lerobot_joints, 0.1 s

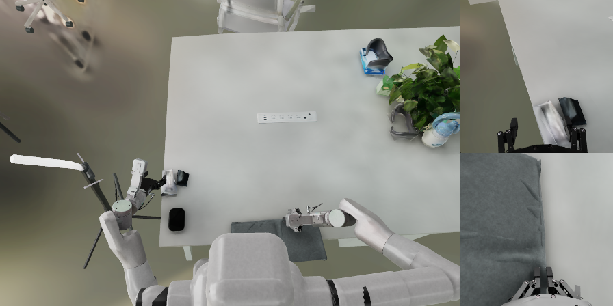R joints 31 80 -71 -113 18 -1 31, 290 -195 30, 18 62 -76, 97 2 24, 9. L joints 3 16 -23 -116 16 56 -54, 465 333 122, 78 -22 -59, -27 -96 -1, 70. Camera 3 47 1225, 45 -2 -89, -4 -100 0
{"right_j1.pos": 30.5, "right_j2.pos": 80.0, "right_j3.pos": -70.6, "right_j4.pos": -113.3, "right_j5.pos": 18.4, "right_j6.pos": -0.6, "right_j7.pos": 30.9, "right_grip.pos": 13, "left_j1.pos": 2.9, "left_j2.pos": 15.6, "left_j3.pos": -23.4, "left_j4.pos": -115.6, "left_j5.pos": 15.5, "left_j6.pos": 55.8, "left_j7.pos": -54.2, "left_grip.pos": 100}

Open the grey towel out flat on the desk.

{"right_j1.pos": 35.0, "right_j2.pos": 75.1, "right_j3.pos": -68.1, "right_j4.pos": -108.1, "right_j5.pos": 20.6, "right_j6.pos": 3.2, "right_j7.pos": 39.6, "right_grip.pos": 0, "left_j1.pos": 2.9, "left_j2.pos": 15.6, "left_j3.pos": -23.4, "left_j4.pos": -115.6, "left_j5.pos": 15.5, "left_j6.pos": 55.8, "left_j7.pos": -54.2, "left_grip.pos": 100}
